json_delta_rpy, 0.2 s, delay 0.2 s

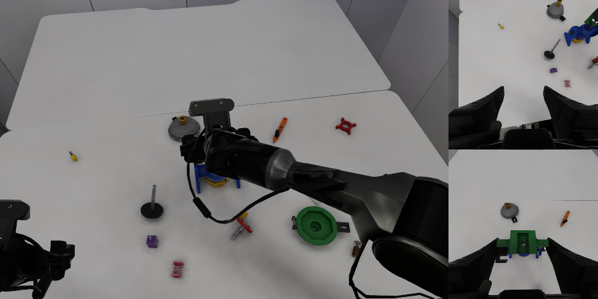R 436 20 156, 69 4 -72, 5 -100 -1, 84. L 221 318 173, 49 -6 -87, -11 -99 0, 72. Camera 14 44 688, 60 -6 -80, -10 -99 0

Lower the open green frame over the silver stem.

{"right": {"position": {"x": -0.6, "y": -0.1, "z": 0.1}, "grip": 0.43}, "left": {"grip": 0.73}}
